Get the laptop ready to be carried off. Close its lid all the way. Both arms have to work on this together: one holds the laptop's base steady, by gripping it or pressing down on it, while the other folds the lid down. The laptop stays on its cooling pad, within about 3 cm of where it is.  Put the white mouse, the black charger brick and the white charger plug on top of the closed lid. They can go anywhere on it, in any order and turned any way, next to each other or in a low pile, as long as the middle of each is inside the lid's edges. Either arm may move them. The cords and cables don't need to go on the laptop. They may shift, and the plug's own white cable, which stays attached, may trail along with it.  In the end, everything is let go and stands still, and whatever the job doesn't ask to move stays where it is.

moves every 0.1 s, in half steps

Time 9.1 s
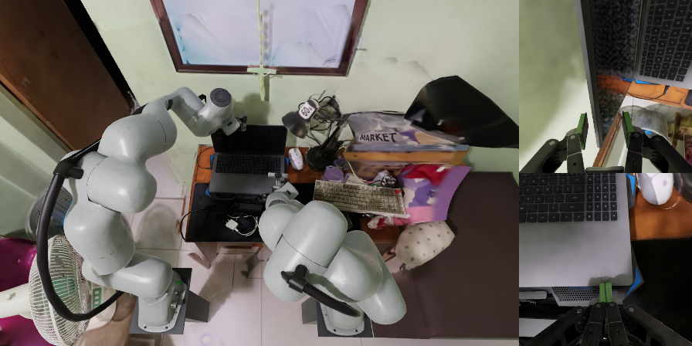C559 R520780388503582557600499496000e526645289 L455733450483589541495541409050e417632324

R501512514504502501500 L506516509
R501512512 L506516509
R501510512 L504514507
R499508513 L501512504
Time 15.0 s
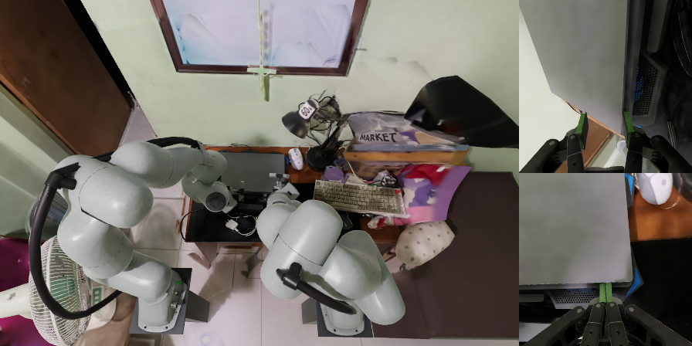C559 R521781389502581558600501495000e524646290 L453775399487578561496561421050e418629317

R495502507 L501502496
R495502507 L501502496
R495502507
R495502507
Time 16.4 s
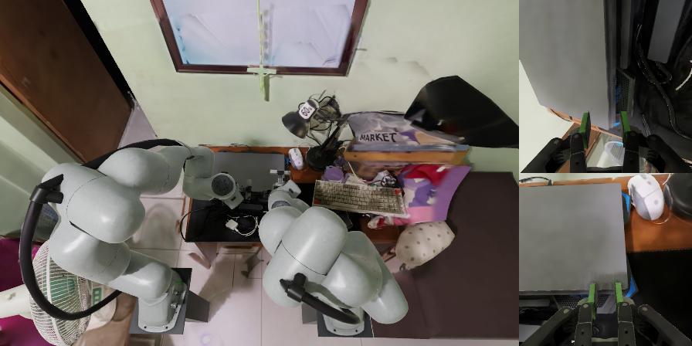C559 R522773392502578563600500497032e526645286 L463769390489590541496541409043e417626309

R553476515492490502540 L578496464469508491500
R561494533488490503535 L585500466467510491500
R567496552491490504524 L588506472467510491500
R561496562491490506512 L588514480467508491500
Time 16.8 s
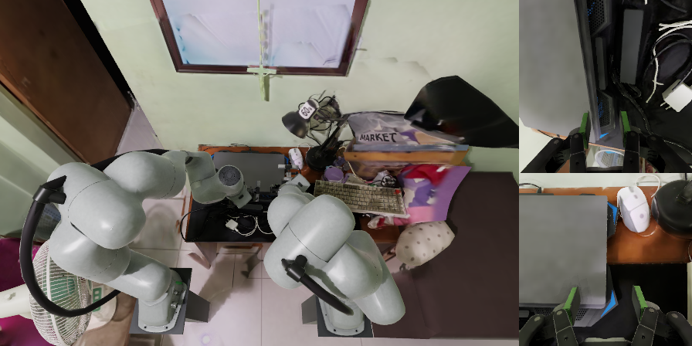C559 R532773398501578562600498500073e529643295 L473770383494596526494526404043e419627308

R548496567494488508500 L591520485465508492500
R539492573495488507500 L593532487463508492500
R536488578497488507500 L596540488463508490500
R537484580499488506500 L598546490463506490500
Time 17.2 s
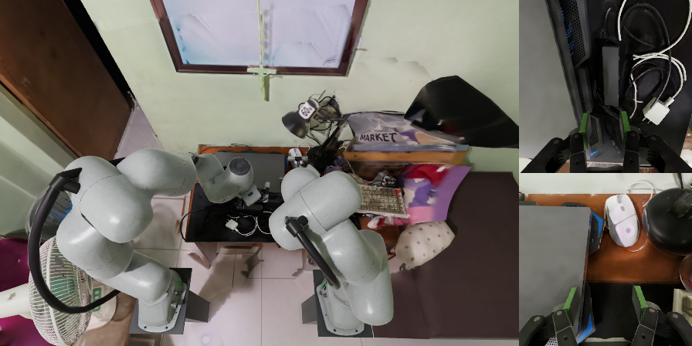C559 R541775408498580560600500504073e534643312 L483773377496599510491510401043e423629313

R536482584499488504500 L576536499471504490500
R537480588501486504500 L553524508482502492500
R536476592503486503500 L533512517488502492500
R527476599505486503500 L521502518492502494500
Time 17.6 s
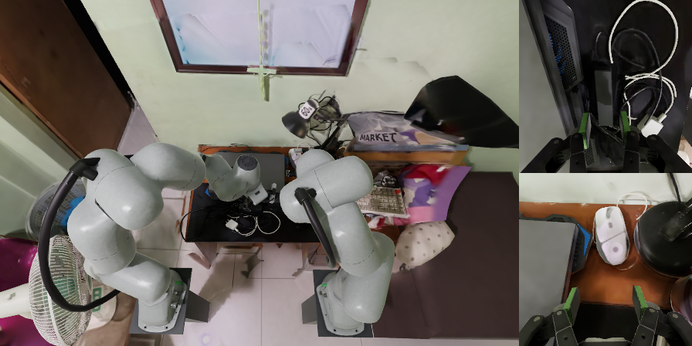C559 R549776419493581558600502509073e542644326 L489777376498600502490502401043e426632320

R518480605507488503500 L516496517495502495500
R510482605507488503500 L516494515497500495500
R501484586506490501500e549508544 L513496513
R496488581506494501500e540510538 L510502508
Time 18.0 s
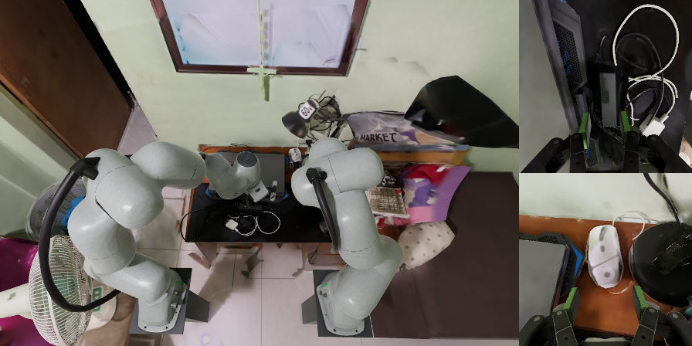C559 R552777430489581558599504513073e550647335 L491776378499600501490501400043e426632321

R490488572506494499500 L505504505
R487482569507492496500 L504506501
R490478566507492496500
R493474561507492496500
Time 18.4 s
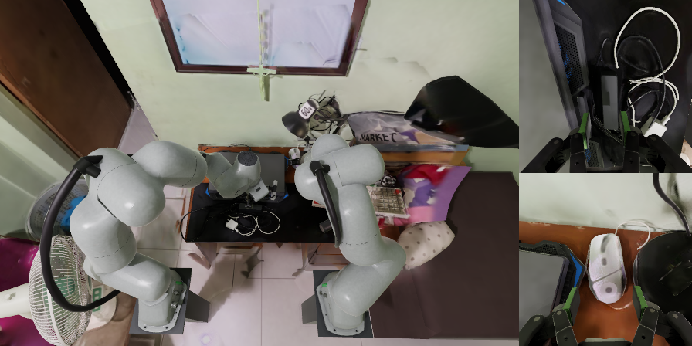C559 R550780436487581558599505515073e552649340 L491777378500600500490500401043e426633322

R496474556507494496500
R498470554507496496500
R498470552507498496500e524494505
R495468550506498499500e523492503
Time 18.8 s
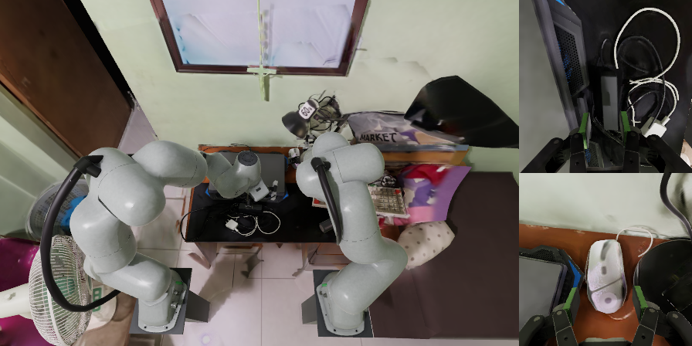C559 R550781439486581558599505516073e554651342 L492777378500600500490500401043e426633322

R495466550508498498500
R500462545507496496500
R501464539507498496500
R499464533507498496500
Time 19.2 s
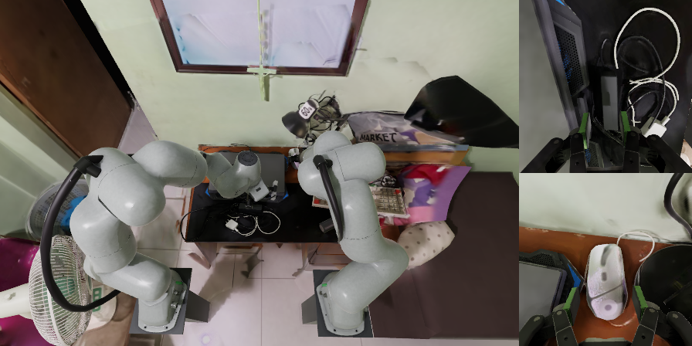C559 R550781441486581558598505517073e555652344 L492777378500600500490500401043e426633322

R499462531507498496500
R499462531508500498500
R499460531508500498500
R500464527506500499500
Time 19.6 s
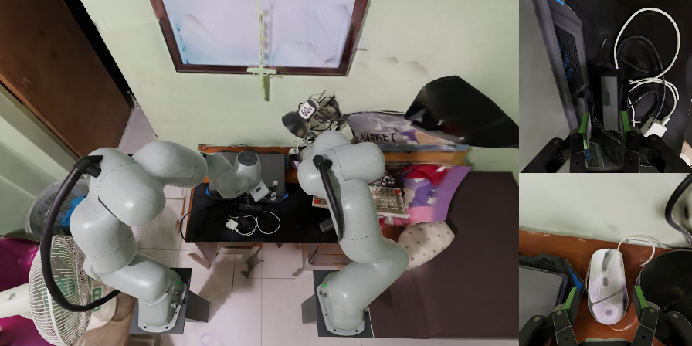C559 R549780444485580559598505518073e555652344 L492777378500600500490500401043e426633322

R504470518
R506478507
R505484497
R505490493
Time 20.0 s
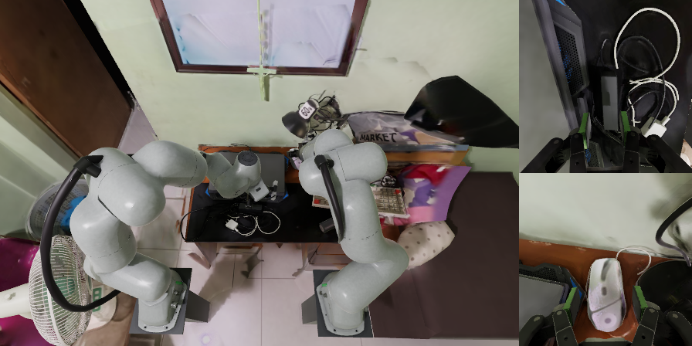C559 R549777447486579560598504517073e556651343 L492777378500600500490500401043e426633322

R502496489
R501502487
R501504487
R502504489
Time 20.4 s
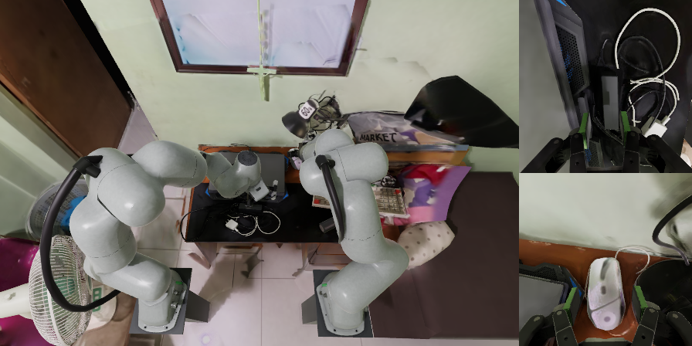C559 R549777446487579560598504517073e556651343 L492777378500600500490500401043e426633322

R500502492
R499498496
hold
hold
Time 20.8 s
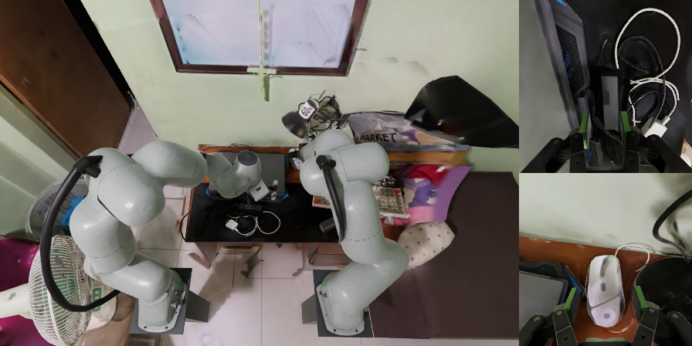C559 R550777445486579560598504517073e556650342 L492777378500600500490500401043e426633322

hold
hold
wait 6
R497522513 L501518494
R497536521 L500534490
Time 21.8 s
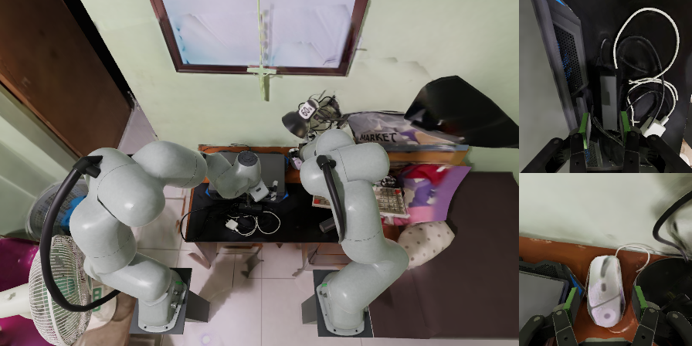C559 R549777445486579560598504517073e556650343 L491777377500600500490500400043e426633322

R494548528 L501546487
R495546530 L503542493
R494546538 L504544499
R493544541 L505544505
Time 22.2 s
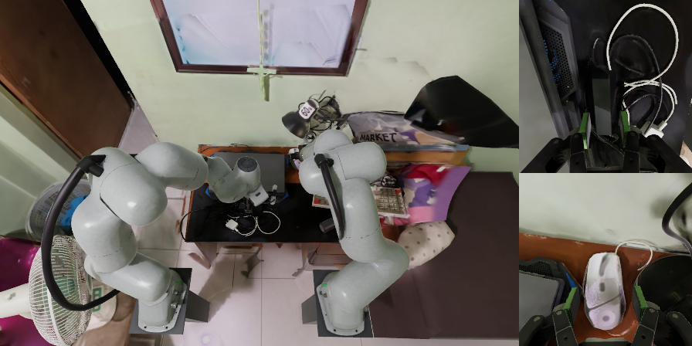C559 R550781445487580558598503518073e556653345 L491781375500600501491501400043e427633323

R491540543 L506544509
R491538541 L506542509
R490536539 L508540508
R490534537 L508538508
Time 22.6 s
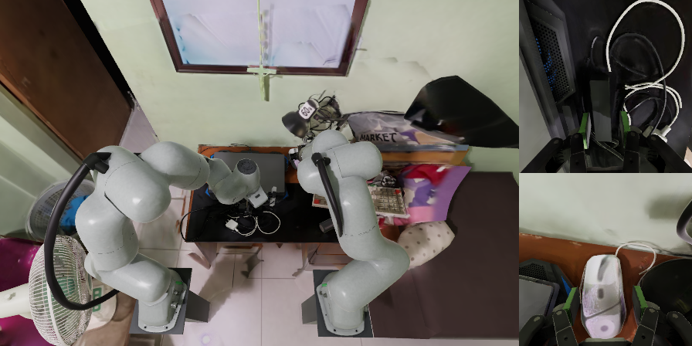C559 R549784447487580558598503519073e555656347 L490784375500600501491500400043e428635325

R490534537e475550526 L508538508
R492532537505504503500e475548526 L509536510
R492526535505504503500 L509532510
R495522530 L510526510
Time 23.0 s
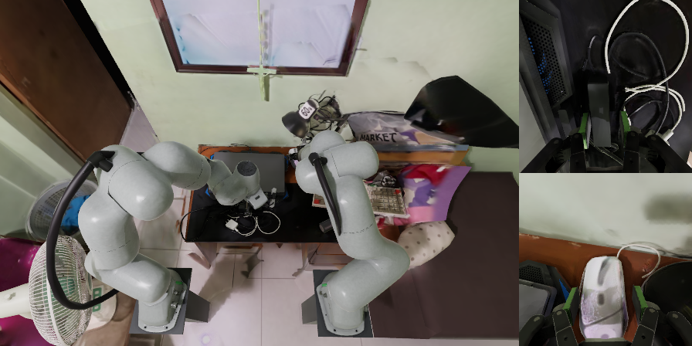C559 R549787449486580558598503520073e555659349 L490787374500600500491500400043e429636327

R496516528505504503500 L511522512
R498516525503506503500 L511520512
R498516525502506502500 L509518512
R498516525502506502500 L509518514
